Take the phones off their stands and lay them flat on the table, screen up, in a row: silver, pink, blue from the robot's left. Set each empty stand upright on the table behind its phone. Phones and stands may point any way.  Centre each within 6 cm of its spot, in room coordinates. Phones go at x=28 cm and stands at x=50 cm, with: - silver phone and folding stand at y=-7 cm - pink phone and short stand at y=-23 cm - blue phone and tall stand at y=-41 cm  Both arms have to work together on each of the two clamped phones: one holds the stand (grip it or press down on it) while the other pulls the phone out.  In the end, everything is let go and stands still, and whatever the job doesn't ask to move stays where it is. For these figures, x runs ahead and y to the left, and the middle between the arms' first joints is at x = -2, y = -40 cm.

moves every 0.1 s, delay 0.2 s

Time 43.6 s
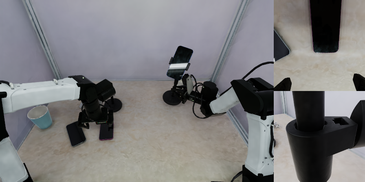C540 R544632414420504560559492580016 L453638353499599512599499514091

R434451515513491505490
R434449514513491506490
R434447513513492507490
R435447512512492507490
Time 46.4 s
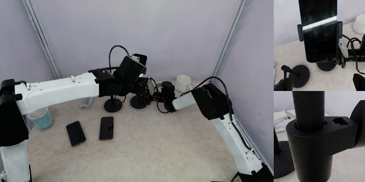C540 R498647420409509540540498592016 L491599388515547587597510478091

R501504502 L502496507504498499500
R501504502 L502496507504498499500
R501504502 L502496507504498499500
R501504502 L502496507504498499500
R501504501 L502496507504498499500
R501504501 L502497507504498499500
R501504500 L502497506503498499500
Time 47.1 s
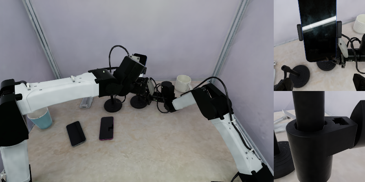C540 R498647421409509541541498591016 L491598388515547587597510478091

R501504500 L502499505
R501504500 L501500504
R501504500 L501499503
R501504500 L501498503
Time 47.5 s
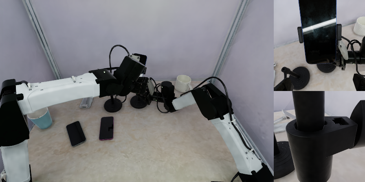C540 R498647421409509541541498591016 L491598389515545588597510479091

R501504500 L501498503
R501504500 L501498503
R501502500 L505501516503500499500
R500500500500500500490 L510505529504501499500
L509505528504501499500
L508509531503501499500
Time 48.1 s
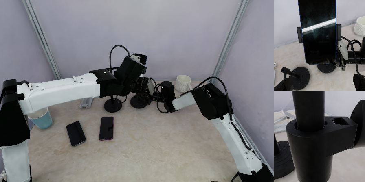C540 R498647421409509541541498591016 L493598390515544588597510478091

L504508531
L505504530502502498500
L505504529502502498500
L504505524502502498500
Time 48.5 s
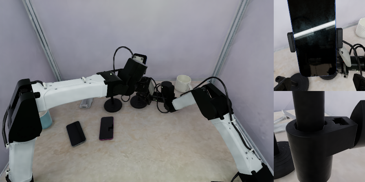C540 R498647421409509541541498591016 L494602397514543589597512479091

L504504520502502498500
L504502518501502498500
L503501517
L503500516
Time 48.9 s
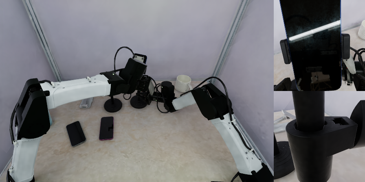C540 R498647421409509541541498591016 L495604402514542590597513478091

L499502511500500499500
L496503506499499500500
L496503504
L496503504
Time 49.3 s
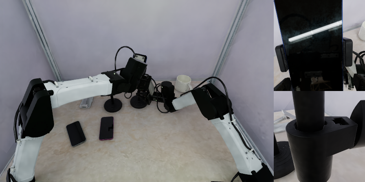C540 R498647421409509541541498591016 L496605404515541590597513478091

L496502504
L496502504
L496503504
L496502504
L496503504
L496503504
L496502504
L496502504
L496502504
L496502504
L496502504
L496502504
L496502503
L497502503
L499502501
L501502500
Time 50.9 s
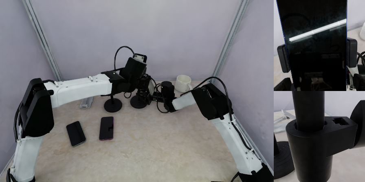C540 R498647421409509541541498591016 L495605405514541590597513479091

L501502499
L501502499
L501502499
L501502499
L501502499
L501502499
L501502499
L501502499
L501502499500500500460
L501501500500500500460
L501501500500500500460
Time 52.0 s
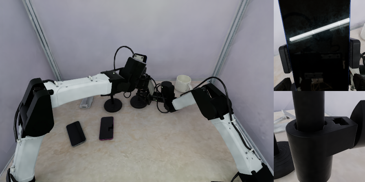C540 R498647421409509541541498591016 L495605405514541590597513479085

L502501499500500499460
L499511493500500499460
L496519486500500499460
L493528480
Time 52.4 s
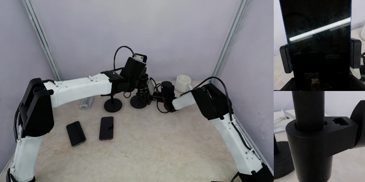C540 R498647421409509541541498591016 L494605406514541590597513479072

L489536474
L487541471496499503490
L487542470496499503490
L486540469495499503490
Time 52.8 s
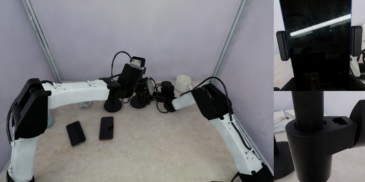C540 R498647421409509541541498591016 L493610402515538591597510479072

L485539468494499503490
R499500497 L484536465492498503490
R499500497 L483531462490498502490
R499500497 L482527458485498503490
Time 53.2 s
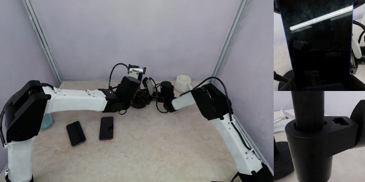C540 R498648421410510542542498591016 L489622394515542590597510479072

R499500497 L481516458483498501490
R499500497 L490499459481498498490
R499500497 L496492457479499496490
R499500497 L508497457473499497490
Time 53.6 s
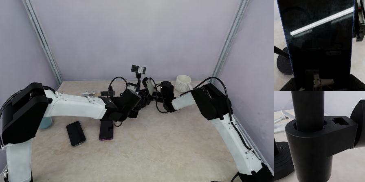C540 R498648421410510542542498591016 L483637383509560579596515478072

R500500497 L518503459468499498490
R500500498500499500540 L525509461465498500490
R501499498500499500540 L526524459461498503490
R501498498500499500540 L521538453457499508490
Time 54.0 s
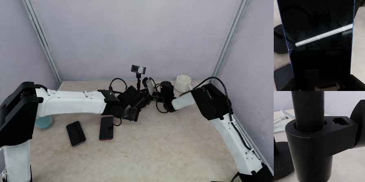C540 R498648421410510542542498591019 L488636375512578561597505476072

R501494498502499501514 L517540449455500509490
R512486493503499501510 L512541454462501508490
R524480488503499502505 L508543459469501506490
R536465482504499502500 L501539469479500504490
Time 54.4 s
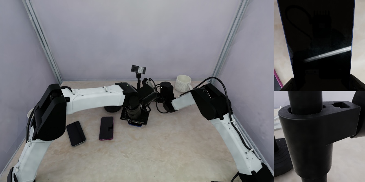C540 R498650421410512541542500591063 L496647368507595531597501476072

R542434483509499504500 L500533479488500502490
R536411488513498506500 L502522489495500500490
R527406490515497507500 L502516494
R512426492513496506500 L503510497
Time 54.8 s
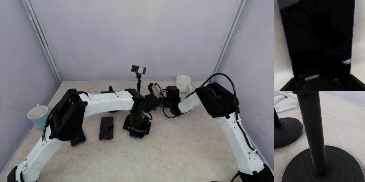C540 R511651415412519542544507589066 L496661360502600509597500476072

R504454491509496504500 L503507497
R499473492507496502500 L501504496499501500521
R498480492505497501500 L500503495499501501521
R498478494506497502500 L498492494499501502520
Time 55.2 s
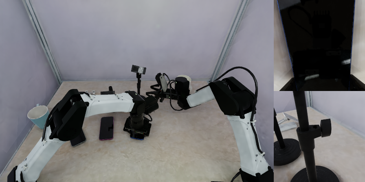C540 R515638416411513544544502590066 L497663360504599510597498476072

R498477494507497502500 L497481493
R498476494507497502500 L494463490
R498476494507497502500 L491448488
R498476494507497502500 L481440481
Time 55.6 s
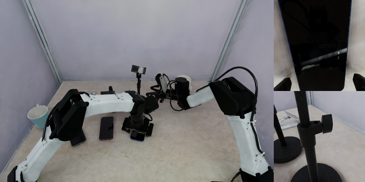C540 R515639415411514543544503590066 L498662361504599510597498476091

R498476494507497502500 L473432474
R498475495508497502500 L471435473
R498475495508498502500 L470447472
R498475497508498502500 L478469477
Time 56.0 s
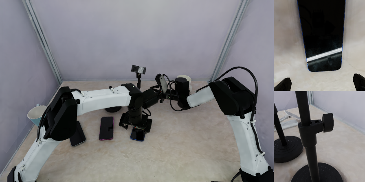C540 R515639414411514542543504590066 L493647358505599510597498477091

R498478498507499502500 L485487482498501503500
R498480498506499502500 L491495486498502503500
R499481499506499502500 L493496488498502503500
R498481499506499502500 L494495488498502502500
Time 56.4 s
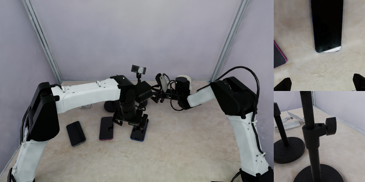C540 R515638414410513542543503590066 L489640355505599511597497477091

R498481499506499502500 L495494489
R498481499506499502500 L495494489
R498481499506499502500 L495494489
R499481499506499502500 L495494489
R498481499506499502500 L495494489
R499484499506499502500 L495494489
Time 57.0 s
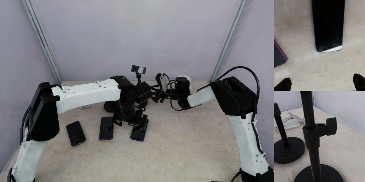C540 R515637414410513542542502591066 L489640355505599510597497477091

R499489499505500501500 L495494490
R499492500504500501500 L497493492
R499493500503500501500 L498493496
R499493500 L499494499
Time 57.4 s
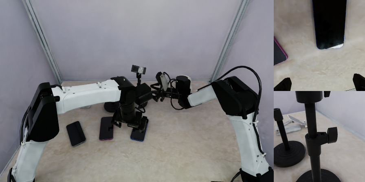C540 R515635414410511542542501591066 L488640352503600508597499476091

R499493500 L499496500
R499493500 L499496500
R499493500 L499496500
R499493500 L499496500
R499493500 L499496500
R499495500 L499496500
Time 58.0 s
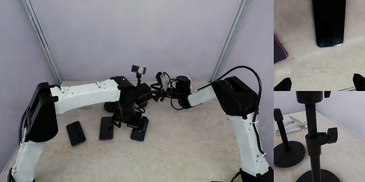C540 R515634414410511542542500591066 L488640352503600508597499476091

R499496499 L499497500
R499498499
hold
hold
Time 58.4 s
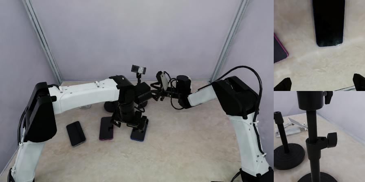C540 R515633414410509542542499591066 L488639352504600509597498476091

hold
hold
hold
hold
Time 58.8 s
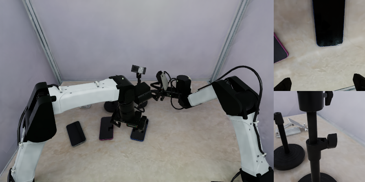C540 R515633414410509542542499591066 L488639352504600509597498476091

hold
hold
hold
hold
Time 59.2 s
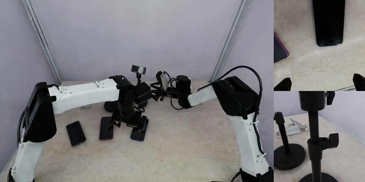C540 R515633414409509542542499591066 L488639352504600509597498476091

hold
hold
hold
hold
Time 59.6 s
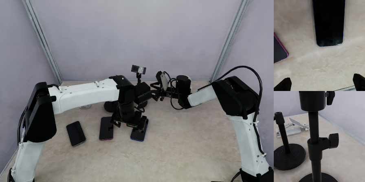C540 R515633414409509542542499591066 L488639352504600509597498476091

done
